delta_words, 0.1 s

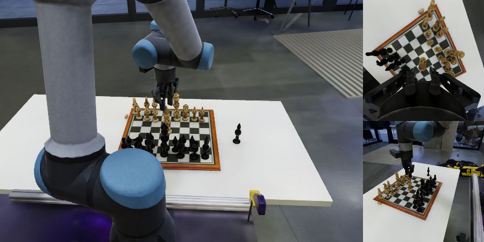R -59 542 854, 0 100 1, 55 -1 83, 38. Camera 685, 0 59 81, 100 1 0

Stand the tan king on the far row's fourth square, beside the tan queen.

R left 1 down 35 near 2 tipaway 0 close 1
